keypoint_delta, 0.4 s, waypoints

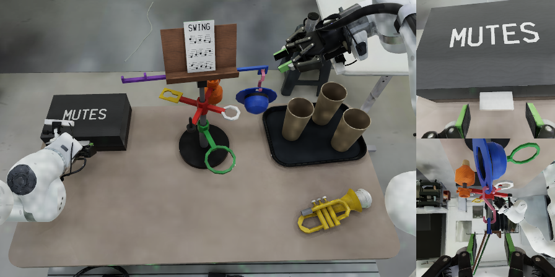R 188 593 622, -86 50 -13, 14 -2 -99, 45. L -443 898 544, -2 71 70, 100 0 2, 79. Camera 982, -1 84 54, 100 1 0

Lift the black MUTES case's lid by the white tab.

R500500500500500500500500500 L499515516496499500505499500
